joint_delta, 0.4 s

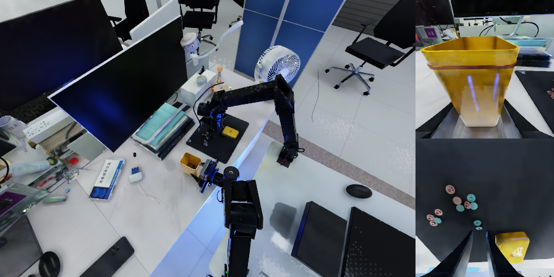R joints 16 117 90 -62 -1 20, 367 -192 23, -3 0 -100, -4 -100 1, 23. L joints -58 127 43 71 -64 -12, 342 41 38, 98 12 -15, 12 -99 0, 58. Camera 153 222 735, 29 -44 -85, -83 -55 0

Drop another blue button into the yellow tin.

R500502492516499494501 L500506500495509504460
